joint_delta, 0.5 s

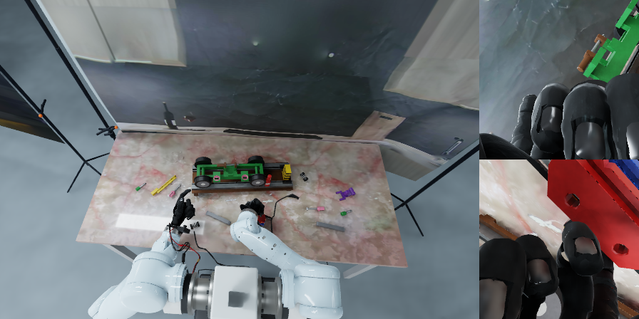R joints -76 -74 33 -99 -113 37 68, 385 -58 43, -1 0 -100, -93 35 1, 46, tips -41 -111 201, -13 -168 194, -7 -127 125, 12 -123 117, 18 -112 91. L joints 108 -52 -67 -88 -66 -36 -13, 391 226 190, 49 -38 78, 82 -8 -56, 63, tips -33 109 216, -8 178 210, 4 121 123, 13 120 110, 29 119 94. Camera -91 -23 1274, 54 3 -84, 5 -100 0

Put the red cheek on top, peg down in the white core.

R498498500511506505488454t500500500i500500500 L500500500500500500500501t500500500i500500500l500500500
